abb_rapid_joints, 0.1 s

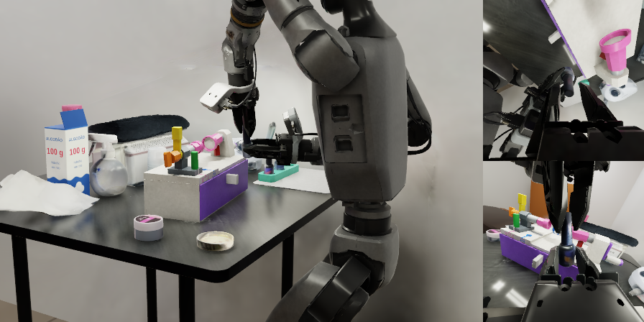R joints 16 -27 32 -16 -5 -22 -10, 242 -53 118, 88 47 4, 44 -86 26, 25. L joints -144 17 -139 -5 88 -7 35, 245 -42 157, 2 -25 -97, 91 -40 12, 27. Camera -322 1008 340, 47 -86 -21, -88 -48 1
T_ROB_R: MoveAbsJ [15.9,-27.2,31.9,-15.6,-4.7,-21.6,-10.5], vmax, fine, tool0;
T_ROB_R: g_MoveTo 25.2;
T_ROB_L: MoveAbsJ [-144.2,17.4,-138.5,-5.3,88.2,-7.5,34.5], vmax, fine, tool0;
T_ROB_L: g_MoveTo 27.4;

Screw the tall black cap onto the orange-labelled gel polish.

T_ROB_R: g_MoveTo 0.0;
T_ROB_L: MoveAbsJ [-141.1,18.9,-132.8,-0.6,63.4,-29.0,29.4], vmax, fine, tool0;
T_ROB_L: g_MoveTo 28.0;
